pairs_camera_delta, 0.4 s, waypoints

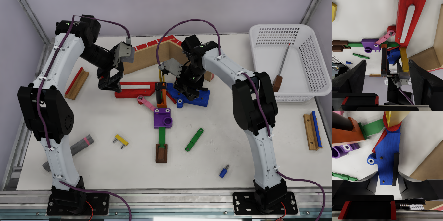R 97 -73 1061, -30 40 87, 24 -85 47, 58. L -158 -111 940, 66 37 65, 1 -87 49, 87. Camera 929, -3 -50 -87

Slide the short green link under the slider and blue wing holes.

R: position x=+4 y=-13 z=+5 rotation rx=-0.2 ry=-3.3 rz=-5.9 grip=-41 | L: position x=+0 y=+0 z=+0 rotation rx=+0.0 ry=+0.0 rz=+0.1 grip=+1
